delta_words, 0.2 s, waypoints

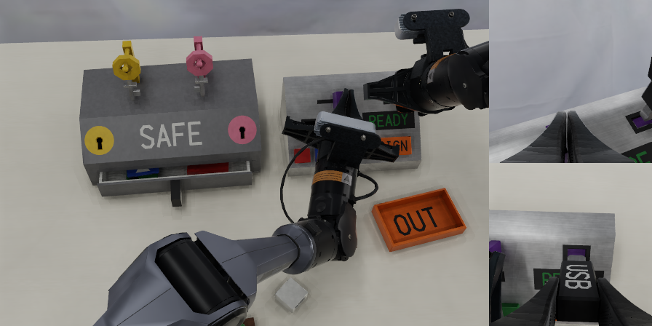R 230 586 498, -5 82 57, 100 1 7, 27. L 149 619 516, 20 -7 98, 97 17 -19, 0. Camera 729, 0 84 55, 100 0 0

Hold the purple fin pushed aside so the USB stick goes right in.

R right 0 tipaway 0 close 27 L left 14 down 10 away 4 tipnear 1 ccw 2
